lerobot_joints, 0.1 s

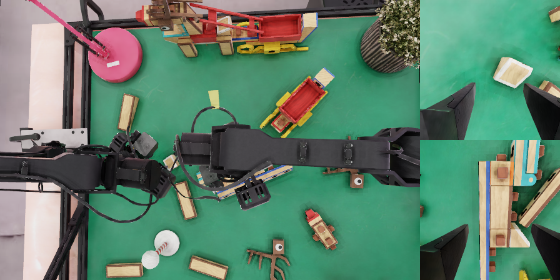R joints -2 136 126 -79 -15 -24, -23 6 100, -27 3 -96, 89 39 -24, 65. L joints -4 77 35 -33 -6 -57, -4 218 50, 9 -27 -96, -60 -78 17, 49. Camera 13 -20 822, 5 13 -99, 0 -99 -13
{"right_j1.pos": -2.2, "right_j2.pos": 136.2, "right_j3.pos": 126.1, "right_j4.pos": -79.0, "right_j5.pos": -15.3, "right_j6.pos": -24.4, "right_grip.pos": 83, "left_j1.pos": -3.9, "left_j2.pos": 76.5, "left_j3.pos": 34.6, "left_j4.pos": -33.2, "left_j5.pos": -6.3, "left_j6.pos": -56.6, "left_grip.pos": 62}

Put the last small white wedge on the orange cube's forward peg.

{"right_j1.pos": -1.3, "right_j2.pos": 138.7, "right_j3.pos": 127.5, "right_j4.pos": -78.5, "right_j5.pos": -16.1, "right_j6.pos": -22.5, "right_grip.pos": 84, "left_j1.pos": -11.8, "left_j2.pos": 74.4, "left_j3.pos": 31.9, "left_j4.pos": -29.5, "left_j5.pos": -15.3, "left_j6.pos": -49.1, "left_grip.pos": 63}
